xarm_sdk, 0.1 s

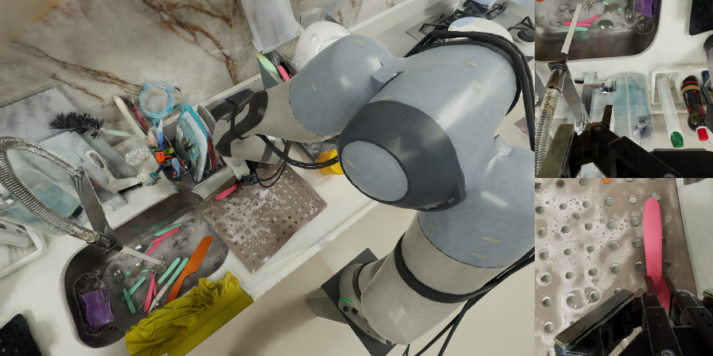R 486 -180 231, -1 42 -91, 100 1 -1, 12. L 346 352 594, 48 2 -88, 2 100 3, 88. Camera 131 -47 1014, 36 -26 -90, -58 -81 0
right.set_servo_cartesian([486.1, -180.1, 231.4, -179.3, -24.9, 90.0])
right.set_gripper_position(118)
left.set_servo_cartesian([345.7, 352.0, 594.4, 178.1, 28.8, 178.0])
left.set_gripper_position(846)

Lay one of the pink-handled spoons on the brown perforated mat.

right.set_servo_cartesian([487.5, -181.0, 230.0, -179.5, -24.8, 90.0])
right.set_gripper_position(2)
left.set_gripper_position(847)
